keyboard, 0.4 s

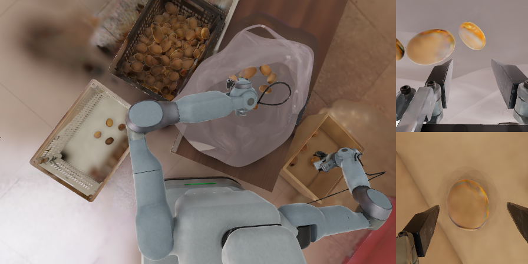R 929 1395 -183, 13 98 -16, -43 20 88, 76. L 344 1123 235, 18 89 42, -97 22 -4, 42. Camera 1468, 15 99 -1, 99 -15 0

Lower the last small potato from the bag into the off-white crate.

R> r37 L> d1 f18 w3 k13 q17 l8 x1
